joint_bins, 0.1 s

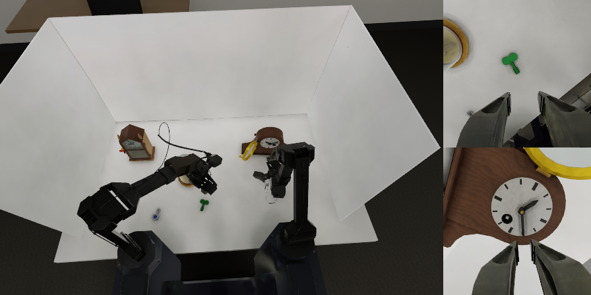R joints 6 36 59 15 -95 -120, 401 -300 129, 99 -14 -2, 9 50 86, 12. L joints -45 1 26 -7 63 4, 216 46 171, -9 -5 -99, -71 -70 10, 32. Camera -163 -31 1092, 53 -1 -85, -6 -100 -2

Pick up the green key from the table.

128 128 128 128 128 128 46 130 145 121 125 134 118 123
